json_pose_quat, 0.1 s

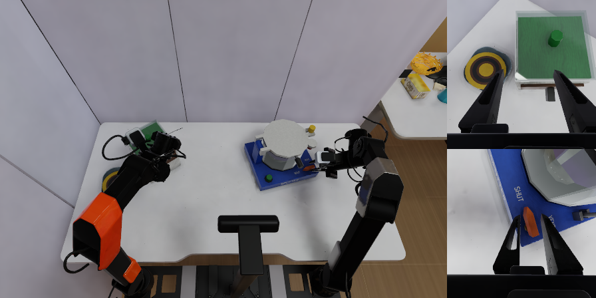R 371 -308 97, 24 59 -78, 96 -4 26, 25. L 352 295 222, 64 46 -61, 59 -81 1, 60. Camera -81 49 943, 53 -2 -85, -1 -100 2
{"right": {"position": [0.371, -0.308, 0.097], "rotation": [0.124, -0.650, -0.682, -0.311], "gripper": 0.025}, "left": {"position": [0.352, 0.295, 0.222], "rotation": [0.134, -0.853, -0.279, -0.419], "gripper": 0.060}}

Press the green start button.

{"right": {"position": [0.356, -0.289, 0.099], "rotation": [0.118, -0.699, -0.625, -0.326], "gripper": 0.020}}
